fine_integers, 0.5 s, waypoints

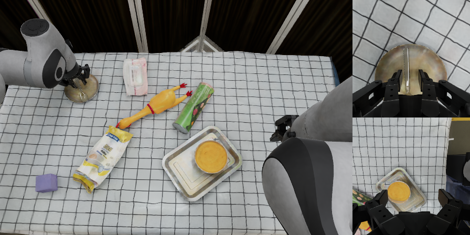R 333 -263 312, -1 0 -100, -100 1 1, 85. L 688 350 31, 8 4 -100, 45 -89 0, 29. Camera 219 -26 830, 38 -1 -93, 1 -100 2
33344,-26287,31232,22045,-22245,-46,8489,68806,35041,3083,-30353,-7157,-1383,2870

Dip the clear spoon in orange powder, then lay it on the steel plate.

33340,-26289,31227,22044,-22244,-47,8488,68435,35088,4095,-30336,-7229,-1292,2861
